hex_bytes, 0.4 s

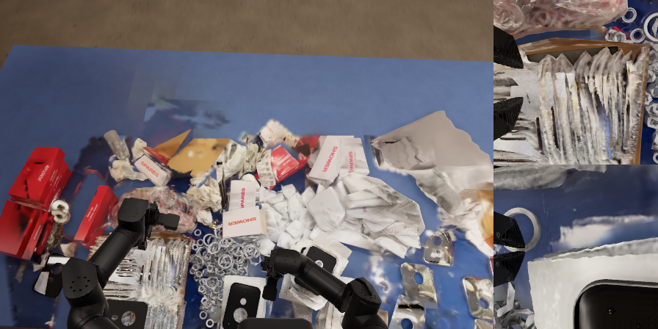R 101 1496 337, -6 99 13, -98 -8 20, 5. L -376 1325 403, -14 98 -15, -11 -17 -98, 38. Camera 1527, 1 87 49, 100 -1 0

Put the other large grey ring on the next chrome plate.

7BB83A5C8800800800FFFABA7497D18D277F842958
